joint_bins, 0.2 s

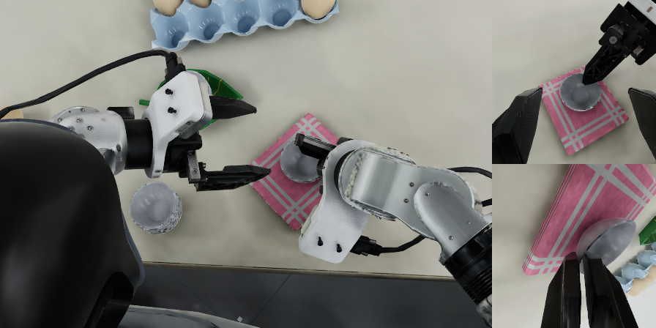R joints -30 -51 31 -20 -54 -29 52, 267 -79 30, 42 43 -80, 14 84 52, 4. L joints -44 45 -23 -31 -44 58 -24, 257 -14 111, 28 -82 -51, -94 -33 1, 67. Camera -17 -195 727, 36 27 -89, 12 -96 -24

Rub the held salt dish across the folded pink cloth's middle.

123 139 134 127 124 135 137 0 128 128 128 128 128 128 128 212
